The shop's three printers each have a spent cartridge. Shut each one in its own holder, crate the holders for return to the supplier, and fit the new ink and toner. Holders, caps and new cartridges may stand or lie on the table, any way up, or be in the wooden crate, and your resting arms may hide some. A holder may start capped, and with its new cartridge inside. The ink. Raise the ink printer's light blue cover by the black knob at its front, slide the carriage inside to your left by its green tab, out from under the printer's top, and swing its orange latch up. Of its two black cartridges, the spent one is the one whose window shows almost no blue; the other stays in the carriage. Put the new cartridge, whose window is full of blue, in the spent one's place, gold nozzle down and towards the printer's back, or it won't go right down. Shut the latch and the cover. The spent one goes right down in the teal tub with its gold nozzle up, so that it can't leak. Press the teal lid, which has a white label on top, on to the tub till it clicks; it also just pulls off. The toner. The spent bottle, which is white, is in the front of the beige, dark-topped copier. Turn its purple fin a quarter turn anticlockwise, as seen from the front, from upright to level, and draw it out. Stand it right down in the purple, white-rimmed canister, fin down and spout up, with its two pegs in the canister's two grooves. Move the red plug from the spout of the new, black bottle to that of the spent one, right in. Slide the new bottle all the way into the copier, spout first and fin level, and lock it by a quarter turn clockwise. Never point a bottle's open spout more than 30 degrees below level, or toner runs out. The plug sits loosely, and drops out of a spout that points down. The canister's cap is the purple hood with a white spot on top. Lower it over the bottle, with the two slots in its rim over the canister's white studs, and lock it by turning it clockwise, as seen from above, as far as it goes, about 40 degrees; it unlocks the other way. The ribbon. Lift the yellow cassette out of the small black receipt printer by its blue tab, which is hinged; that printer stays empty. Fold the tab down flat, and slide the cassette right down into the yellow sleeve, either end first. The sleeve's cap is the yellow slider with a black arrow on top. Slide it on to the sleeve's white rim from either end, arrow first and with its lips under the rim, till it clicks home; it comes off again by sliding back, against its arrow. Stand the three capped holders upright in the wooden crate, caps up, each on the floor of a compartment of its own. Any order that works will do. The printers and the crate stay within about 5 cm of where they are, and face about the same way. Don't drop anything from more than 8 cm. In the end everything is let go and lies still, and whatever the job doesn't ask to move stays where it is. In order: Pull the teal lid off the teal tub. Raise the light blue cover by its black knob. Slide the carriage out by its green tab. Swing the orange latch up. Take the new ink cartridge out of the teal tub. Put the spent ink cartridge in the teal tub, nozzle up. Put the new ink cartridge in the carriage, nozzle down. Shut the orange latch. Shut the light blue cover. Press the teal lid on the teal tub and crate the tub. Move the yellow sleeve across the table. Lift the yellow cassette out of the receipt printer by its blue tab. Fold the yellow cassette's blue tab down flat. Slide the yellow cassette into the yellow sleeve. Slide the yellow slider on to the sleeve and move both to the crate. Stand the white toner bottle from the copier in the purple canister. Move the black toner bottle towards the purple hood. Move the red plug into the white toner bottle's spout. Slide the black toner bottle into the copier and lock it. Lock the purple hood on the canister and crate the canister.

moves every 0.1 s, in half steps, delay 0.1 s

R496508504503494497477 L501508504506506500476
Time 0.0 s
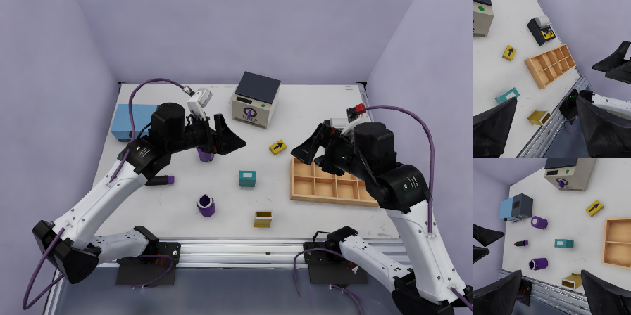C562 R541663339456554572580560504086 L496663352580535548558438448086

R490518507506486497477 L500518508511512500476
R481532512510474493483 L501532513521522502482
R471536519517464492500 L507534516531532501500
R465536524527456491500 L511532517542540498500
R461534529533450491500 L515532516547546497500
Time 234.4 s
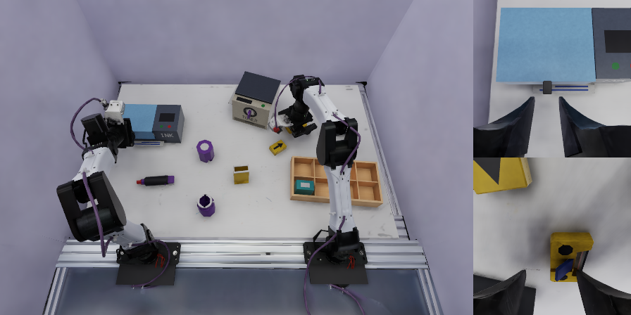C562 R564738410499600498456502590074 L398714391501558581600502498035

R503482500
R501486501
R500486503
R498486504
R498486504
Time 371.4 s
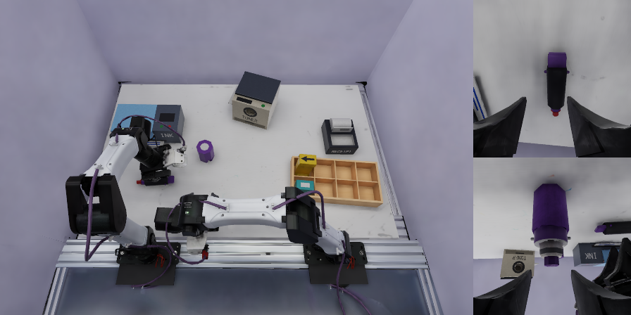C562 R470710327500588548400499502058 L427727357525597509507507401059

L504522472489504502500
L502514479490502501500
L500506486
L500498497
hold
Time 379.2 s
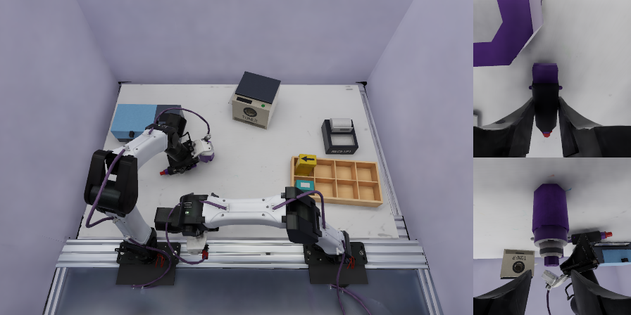C562 R470710327500588548400499501058 L447736365523597512532504405044

L488518481494498503500
L489518480493498501500
L489518480493498501500
L491516481493498501500
L493510487
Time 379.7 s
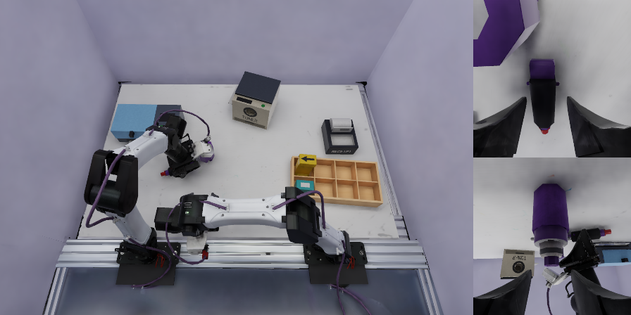C562 R470710327500588548400499501058 L446737364522597510532503405059

L497504494
L497502497
hold
hold
hold
hold
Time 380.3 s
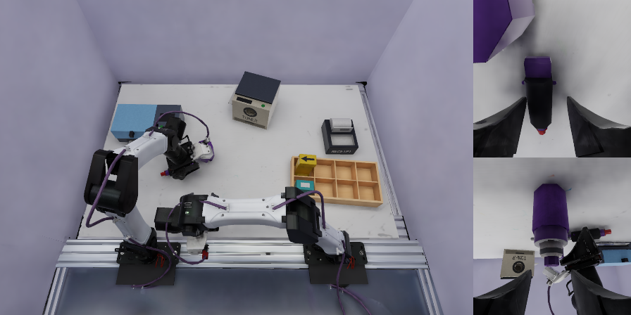C562 R470710327500588548400499501058 L446738363522597509532502405059

hold
L504482499
L504464499
L507444499
L510424505
L493414510507500487500
L474414502509500478500
L456432489511502465500
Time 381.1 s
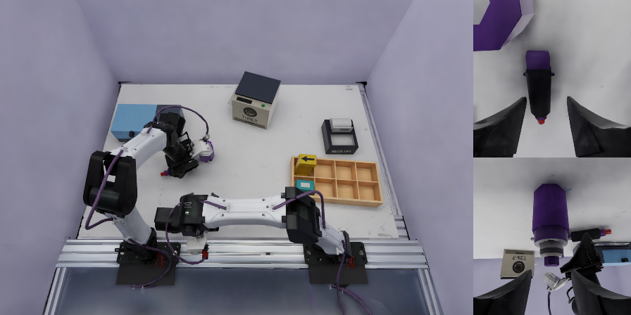C562 R470710327500588548400499501058 L445733363522597507534500406059

L448450483514506457500
L454472475516512450482
L462488462516518447482
L467492465519522444487
L473488468523524446500
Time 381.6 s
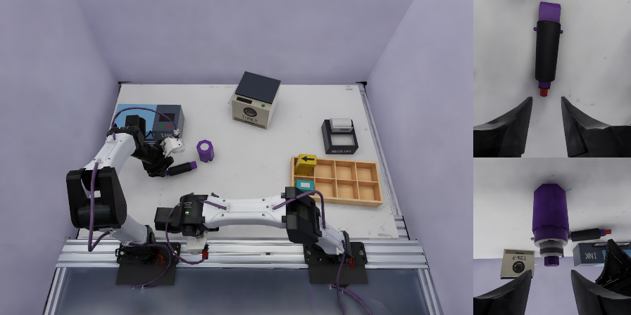C562 R470710327500588548400499501058 L430728359542589515540496408041

L492482480521522455500
L501484483523520457500
L506488483520518457500
L503490483517514459500
L509496489515508466500
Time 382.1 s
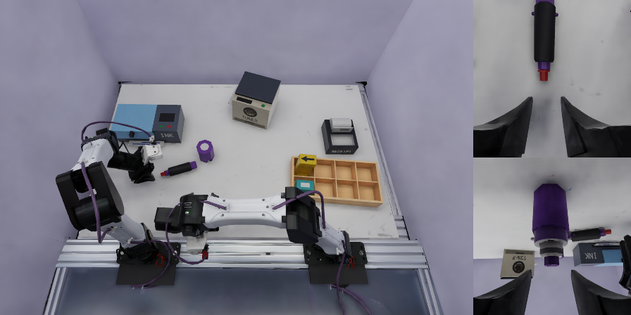C562 R470710327500588548400499501058 L422729356561576521534498406041

L524498496515508472500
L531498501515506475500
L528502504513504476500
L521504508515502481500
L517504512516500482500
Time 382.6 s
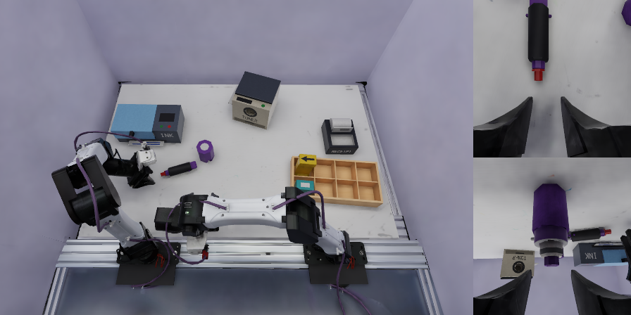C562 R470710327500588548400499501058 L423731354570568523532498405041

L515502513515500483500
L514496512513500485500
L512490510510500488500
L513486507510500490500
L513486507509502492500
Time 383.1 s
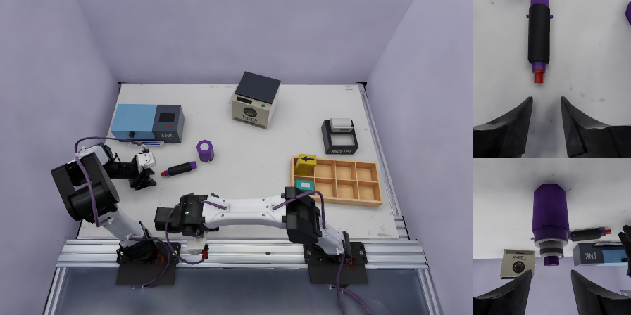C562 R470710327500588548400499501058 L423734355573564525533500406041

L513486507507502490500
L513484507506502492500
L511486506506500492500
L508490503503500494500
L506492500
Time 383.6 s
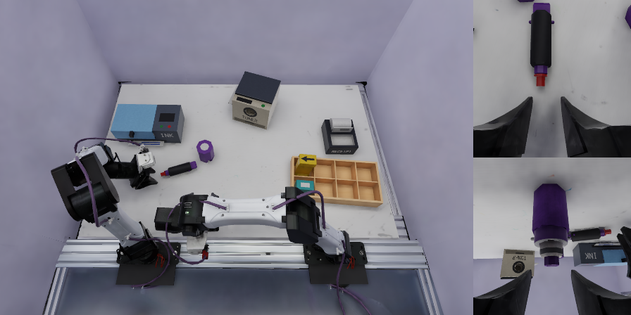C562 R470710327500588548400499501058 L424733356575561527533502406041

L504494499
L503496497
hold
hold
hold
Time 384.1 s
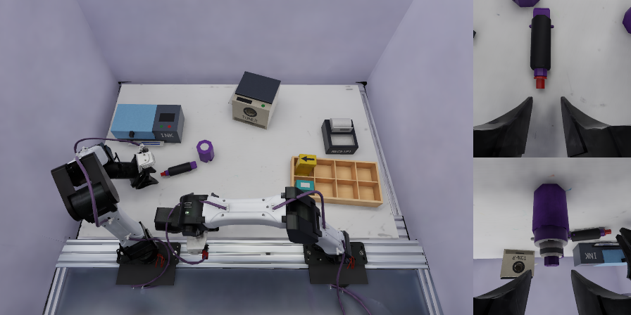C562 R470710327500588548400499501058 L425732356576560527533502406041

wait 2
L503488506500502506500
L508480509497504508500
L511482514495506513500
L511492517495506515500
L505504517492504518500
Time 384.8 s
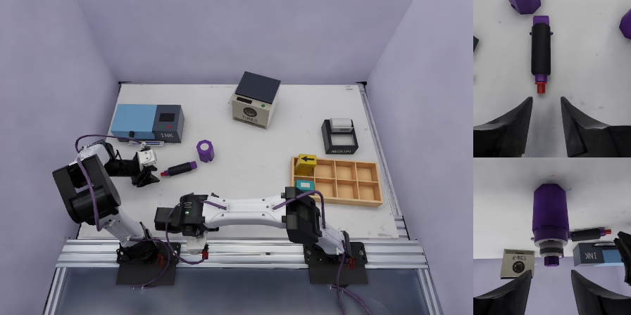C562 R470710327500588548400499501058 L427729357575560526531502405041

L501512516494502520500
L494512520497502520500
L487508521501500518500
L484506521502500514500
L482504519504500513500
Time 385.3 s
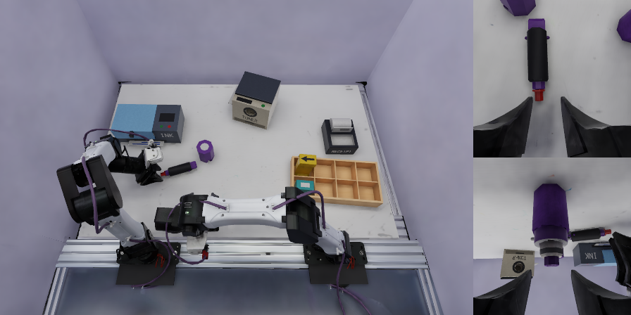C562 R470710327500588548400499501058 L430730357573564521529499404041

L485502519505500511500
L485504517505500511500
L488502514504500510500
L493502510504500507500
L496500507
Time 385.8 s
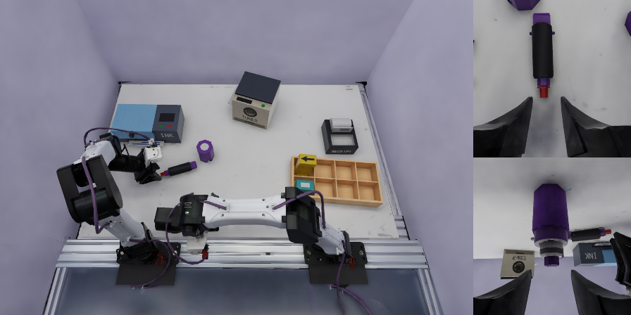C562 R470710327500588548400499501058 L428731359571567522529501404041

hold
hold
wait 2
L504504499
L507510499
L508516500
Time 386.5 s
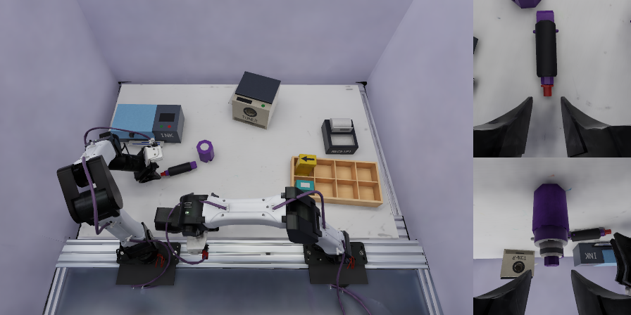C562 R470710327500588548400499501058 L427731360569568523529503404041

L511520498
L510520493
L512526489493498498500
L512530486492498497500
L515534486492498497500
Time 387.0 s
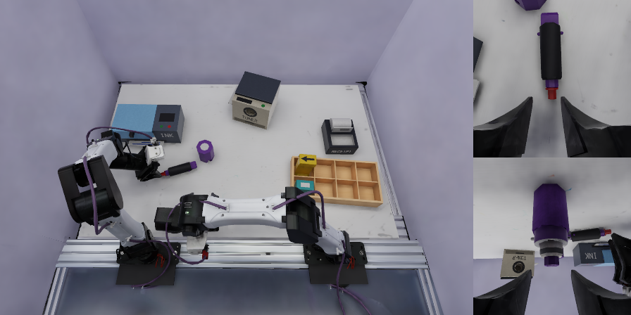C562 R470710327500588548400499501058 L428731362569568525529505404041

L513536485492498497500
L512534483492498497500
L509530483492498497500
L508526482492500497500
L508524482489500497500
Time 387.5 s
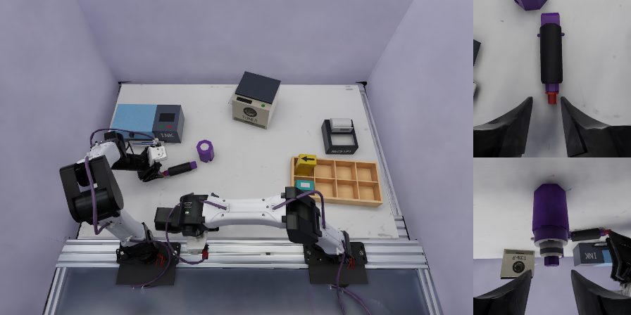C562 R470710327500588548400499501058 L429733362568568526530506405041

L509524480489500497500
L508524479489500497500
L506522480492500497500
L503516486493500498500
L502506496
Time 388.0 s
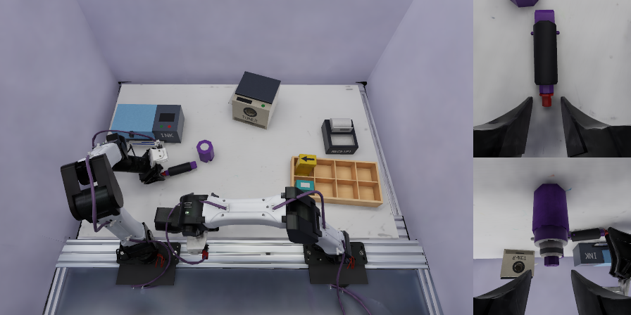C562 R470710327500588548400499501058 L430736360569569523530502405041

hold
hold
hold
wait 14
L499498501501500499460
L499498501501500499460
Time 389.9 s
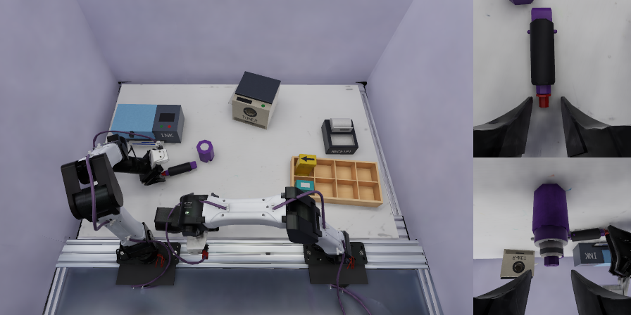C562 R470710327500588548400499501058 L430736359569569522530501405035

L499498501501500499472
L498498504503500500488
L498498504503500500488
L498498504503500500488
hold
R509494524500506500500
R520490547500512500500
R530484570500520500500 L483498497
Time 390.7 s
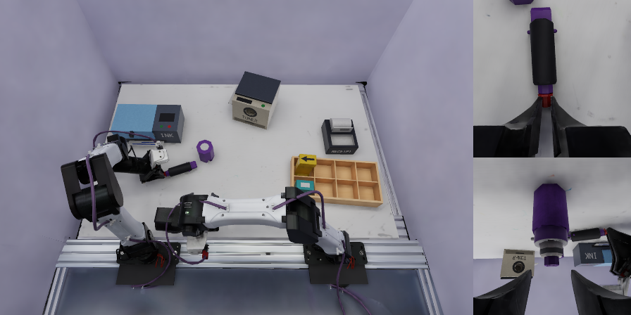C562 R470710328500588548400499502058 L430736359569569522530501405013

R540476589500524500500 L471496492500498500490
R537472583500524500500 L463494490
R534466577500522503500 L468492481497502503490
R536466573500522503500 L480490470497508506490
R543472575500522500500 L487488463495512510490
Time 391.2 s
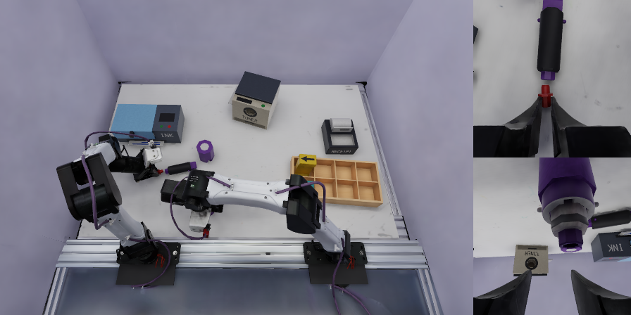C562 R477707343507588548401499516058 L425735361568569526531505405013

R550474579500524500500 L498480460499516517490
R553476579500524500500 L511470462504520524490
R552480572500522500500 L519464465506520527490
R552486569500522500500 L531468460506522530490
R555490570500524500500 L537476452501522530490
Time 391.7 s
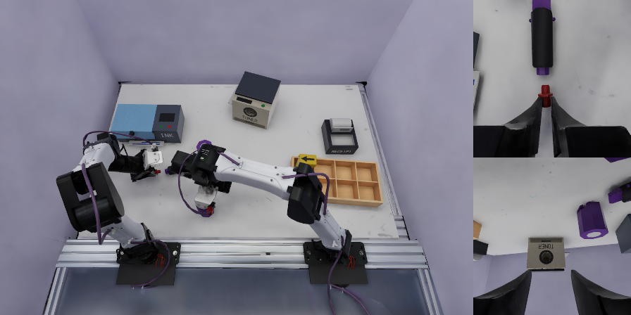C562 R487704357515588546405500532058 L425729359562575525521515403013

R549494561501520501500 L533490447495518527490
R552500561501522501500 L530494447494514528490
R555510561501522501500 L526496448494512528490
R556514560501522501500 L524496447493510531490
R565520563500524500500 L523492448496510531490
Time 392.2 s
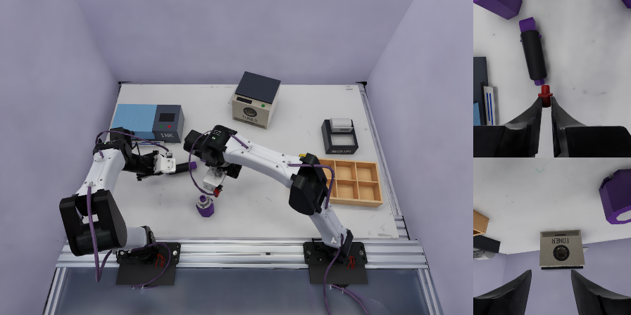C562 R498704369522588543411501545058 L432722355552582523504524403013

R565520563500524503500 L520494451496510531490
R565520563501524504500 L517496451496508531490
R569522559501524504500 L516498452496508534490
R571522554501524504500 L513496455498508535490
R571520554503524506500 L511494456499508534490
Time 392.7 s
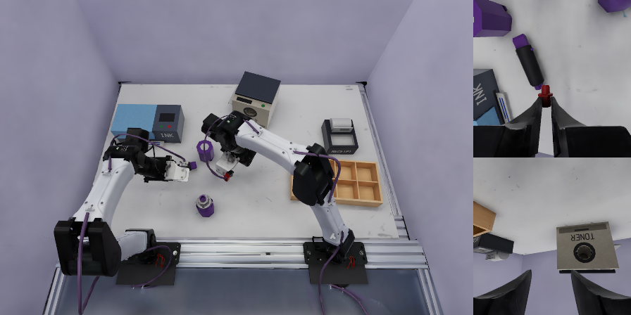C562 R513708380530587538419503559058 L439717350541589523488530405013

R544510538504516507500 L510486458502508540490
R519504523504508507500 L514476459506510544490
R498496510504502507500 L517468462511512547490
R491494503503500506500 L515460469517512547490
R491494503503500506500 L511462473520510550490
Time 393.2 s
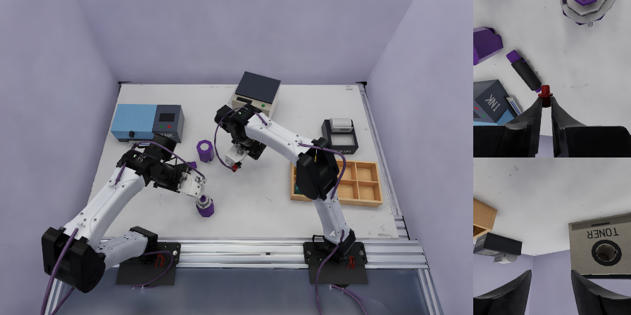C562 R522711386534587535425502566058 L447712342525594521467529410012

R491494503503500506500 L509466475520510550490
R493494501 L509472478523508550490
R493494501 L508476482523508550490
R494494500 L508478485525508550490
R496498498 L510474488527510549490
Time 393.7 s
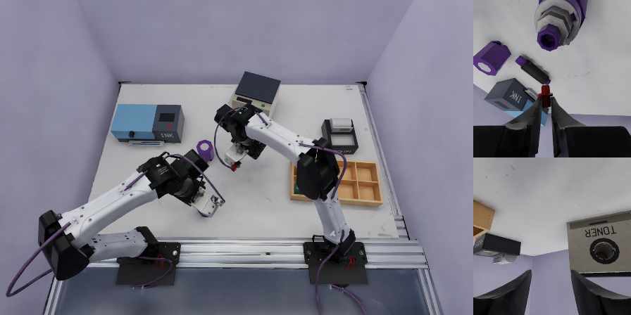C562 R521710386532588536425500566058 L455707336506596529445527421012

L512472489530512549490
L512468489531514548490
L514468489531514548490
L514466489531516548490
L516464491533518546490
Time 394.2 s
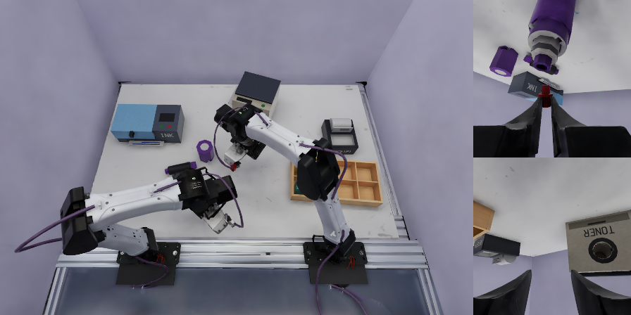C562 R520710386531588536425500566058 L463705331487591540428519434012

L516462491533520546490
L516464491533520546490
L517466492531520545490
L509470497529516536490
L500480503523512528490
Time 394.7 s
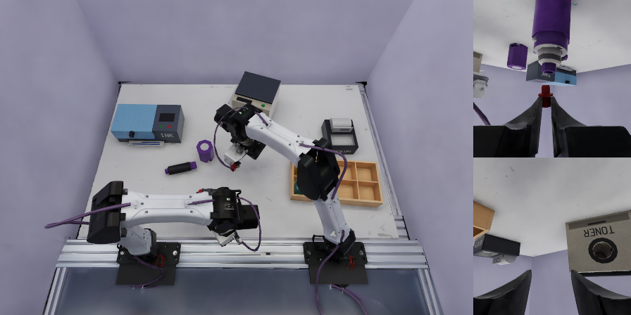C562 R520710386531588536425500566058 L470702326474581552416507447012

L494488508522508520490
L493494510519508518490
L496498507518508516490
L496502507515508516490
L496506507515508516490
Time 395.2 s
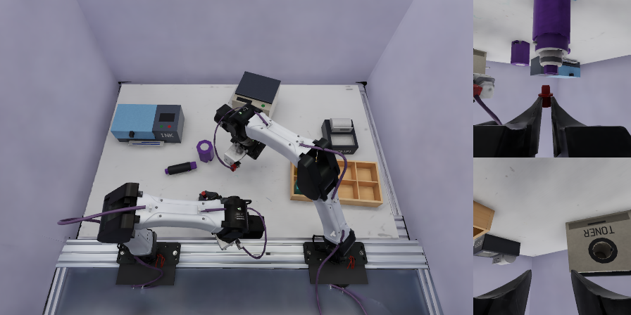C562 R520710386531588536425500566058 L472703325471577557414504450012

L496508507515508516490
L493506507517508515490
L491502508515508513490
L488498511515506510490
L488496511512506510490
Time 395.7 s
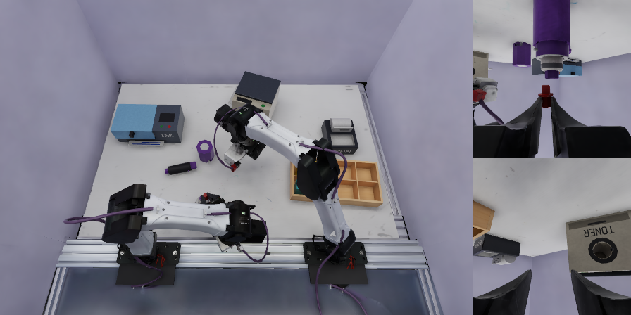C562 R520710386531588536425500566058 L473705324469575559413502452012

L488496511512504510490
L487496510512504510490
L490496510511504509490
L493496507510504507490
L496494504505502506490
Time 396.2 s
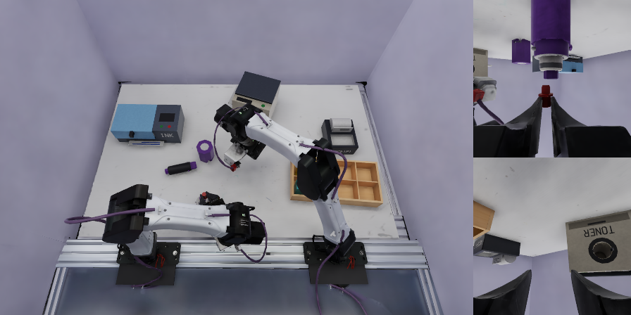C562 R520710386531588536425500566058 L472705326468572562412502453012

L497496503
L497496500
L496498498
L496498498
hold
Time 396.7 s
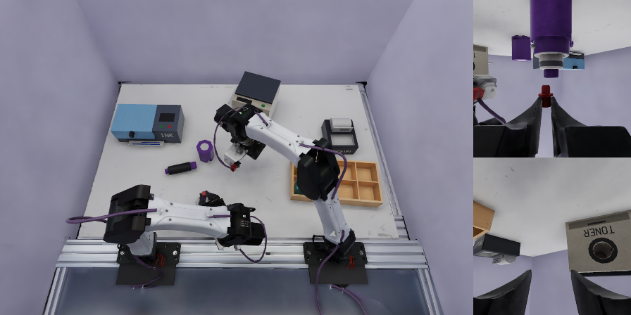C562 R520710386531588536425500566058 L472704326467569564411501454012

hold
hold
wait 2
L497502500499496499490
L493504501499492499490
L489506502499486499490
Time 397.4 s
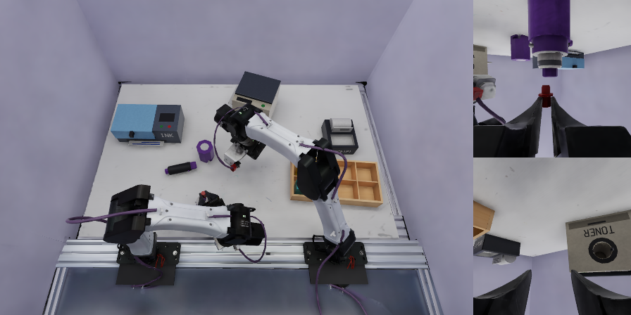C562 R520710386531588536425500566058 L471704326467569564412501453012

L486508502497482500490
L487508501497484500490
L490504501497486500490
L496502501497490497490
L497500500497492497490
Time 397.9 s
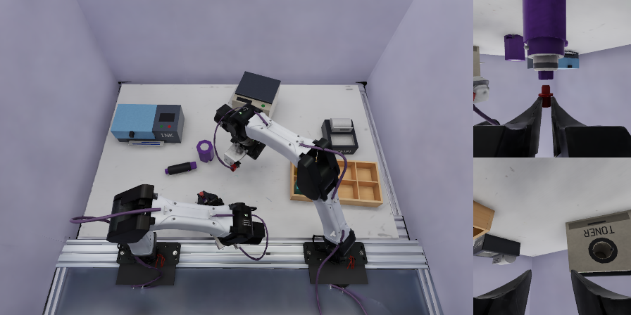C562 R520710386531588536425500566058 L470705326463569563414500449012

L499500501497494497490
L500500500497494497490
hold
hold
hold
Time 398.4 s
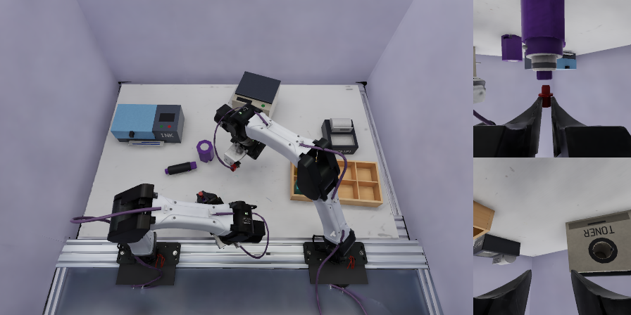C562 R520710386531588536425500566058 L469705326462569561416500447012

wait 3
L503504500500502500490
L503506497501504501490
L503510497
L503514497
L501516499
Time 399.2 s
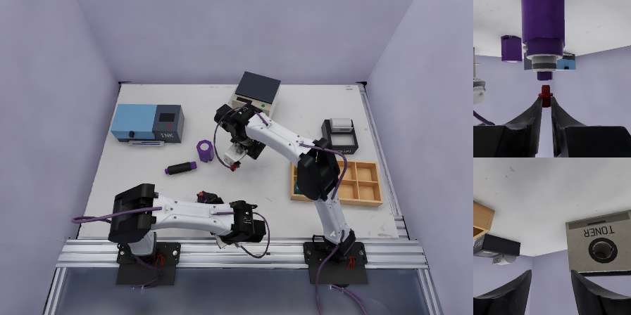C562 R520710386531588536425500566058 L469705326461570560416500446012

L501518499
L501522499
L501524499
L499526499
L499526499
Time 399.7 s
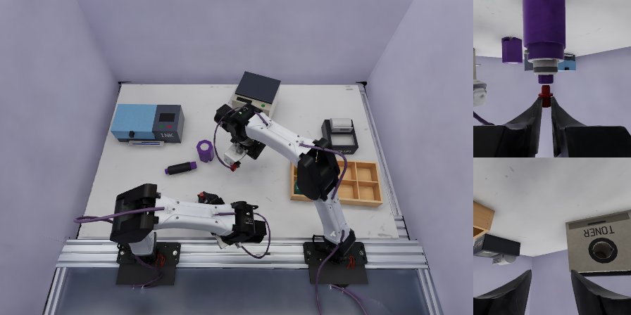C562 R520710386531588536425500566058 L470707326461570560416500446012

L499526499
L499526499
L499522499
L499518499
L499514499
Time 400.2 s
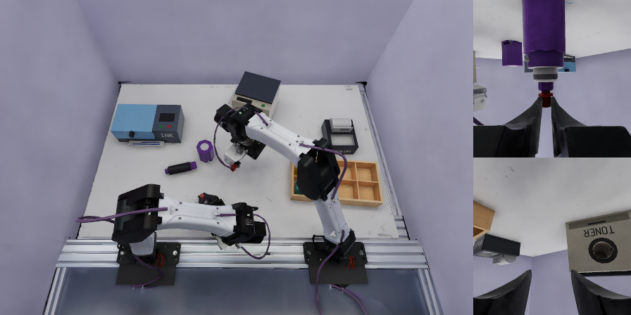C562 R520710386531588536425500566058 L470709326461570560416500446012

L499514499
L497514500
L499512499
L500506500
L501504499
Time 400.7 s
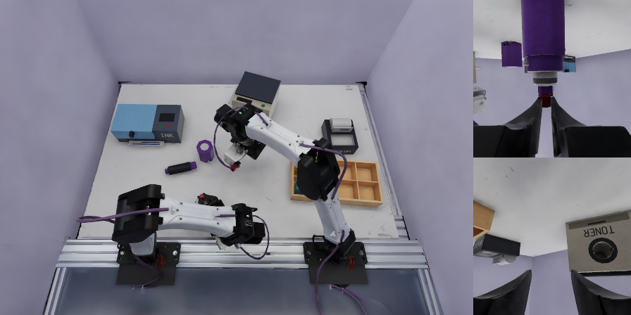C562 R520710386531588536425500566058 L469710326461569561415500447012

L501504499
L501504499
L501504499
L503504497499498496528
L503504497499498496528
L501504499499498496526
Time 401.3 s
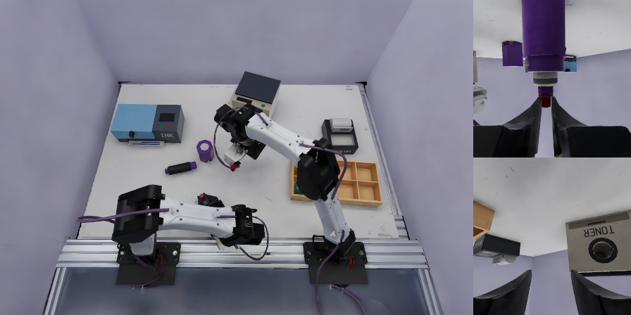C562 R520710386531588536425500566058 L469710326462569562415501447025

hold
L496494501
L496492501
L496492501
L496492501
L496492501
L496492501
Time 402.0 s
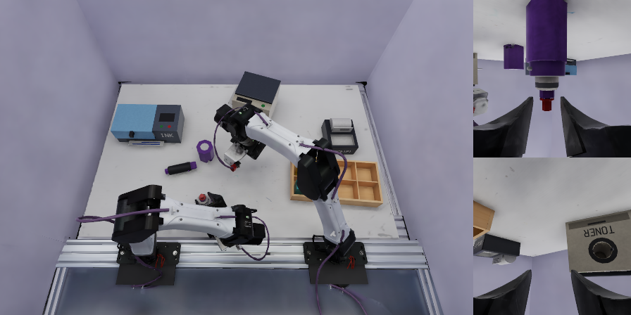C562 R520710386531588536425500566058 L470711326463570561415502447040

L497494500
L499494501
L501496501
hold
hold
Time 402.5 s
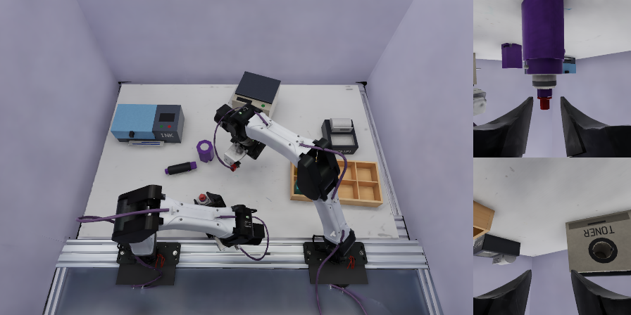C562 R520710386531588536425500566058 L469711326462569561415500447040

L504498502
hold
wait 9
R521500508500506500500 L512490483
R543500517500512500500 L522482465500502500500
R570500525500518500500 L522478460500498500500
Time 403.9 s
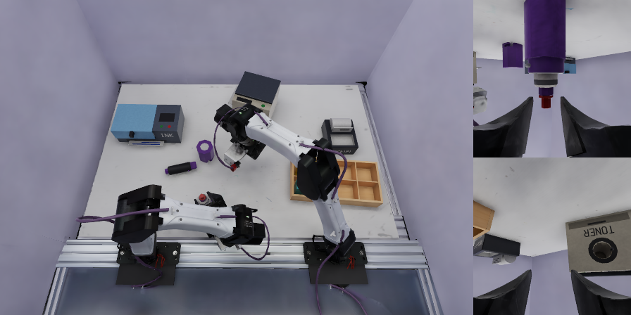C562 R521710386531588536425500566058 L470710325463570561416502446040

R592500531500524500500 L513484458499492501500
R591500527500524500500 L498494466497486506500
R590498522500524500500 L484498480496476504500
R587492520501522501500 L478500488496472498500
R590492520503524503500 L470502495496468496500
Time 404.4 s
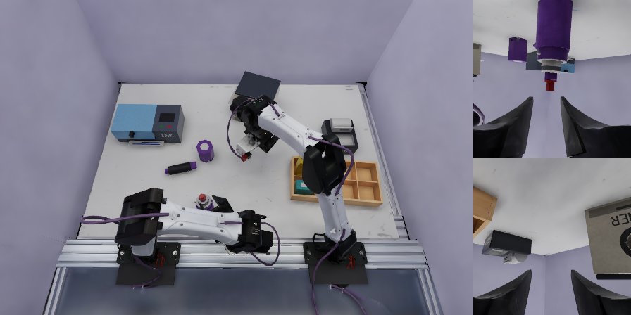C562 R535711392537588530435501576058 L475705321465571561418508443040

R598490520503526503500 L467504500496464496500
R600490521503526503500 L466504505496462493500
R594488521503526503500 L467504503496462490500
R593488520503524503500 L467504503498462489500
R591488521503524503500 L467502503498462489500
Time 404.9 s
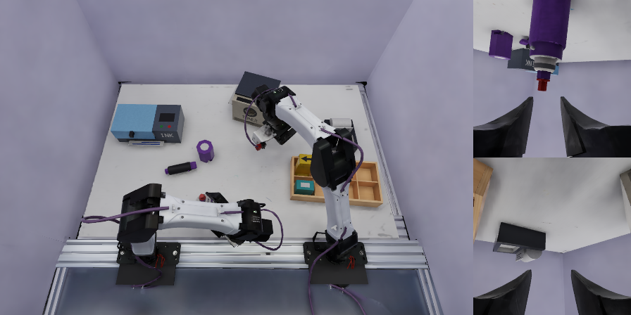C562 R553711397542588524448502586058 L470705323458573554431513428040

R590488522503524503500 L467500503498462486500
R562490516503516503500 L465500503499458484500
R534498507501508501500 L462500503499454482500
R509508497 L459502503501450480500
R499508496 L458502502501448480500
